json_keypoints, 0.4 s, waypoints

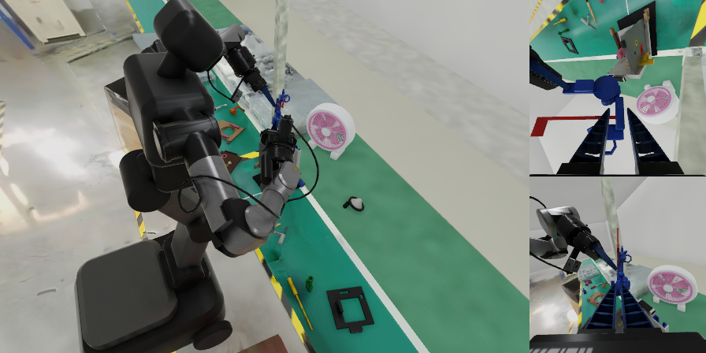R 334 -57 347, 42 91 0, 89 -42 -18, 8. L 375 63 347, 37 -58 -73, 29 82 -50, 30. Camera -130 -892 1081, 31 62 -73, 90 -43 1
{"right": {"points": [282.8, -165.4, 346.9, 321.3, -50.9, 349.2, 345.9, -62.4, 344.3]}, "left": {"points": [330.1, 132.2, 433.8, 382.3, 83.6, 334.1, 367.8, 42.8, 358.9]}}

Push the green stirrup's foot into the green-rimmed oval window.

{"right": {"points": [306.7, -190.4, 361.9, 334.7, -73.6, 353.6, 353.5, -80.0, 351.0]}, "left": {"points": [305.5, 176.4, 441.3, 346.3, 117.1, 342.0, 341.0, 79.3, 375.3]}}
